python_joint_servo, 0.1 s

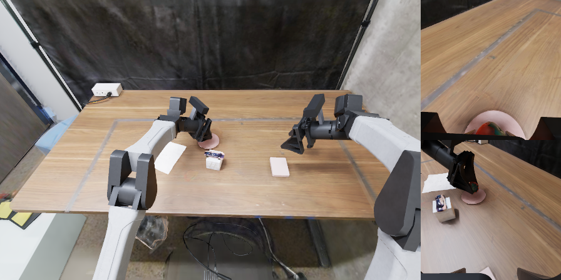R joints -12 121 100 -33 -54 -49, 511 -238 129, 50 72 -48, 82 -57 0, 71. L joints -9 156 139 -23 39 27, 629 53 38, 48 -71 -51, -82 -57 2, 38. Camera 37 18 637, 68 2 -73, 2 -100 -2
right.servo_j([-0.211, 2.116, 1.737, -0.583, -0.941, -0.856])
right.gripper.move(0.071)
left.servo_j([-0.164, 2.724, 2.420, -0.408, 0.678, 0.471])
left.gripper.move(0.038)

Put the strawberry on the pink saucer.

right.gripper.move(0.072)
left.servo_j([-0.161, 2.721, 2.414, -0.409, 0.685, 0.477])
left.gripper.move(0.031)
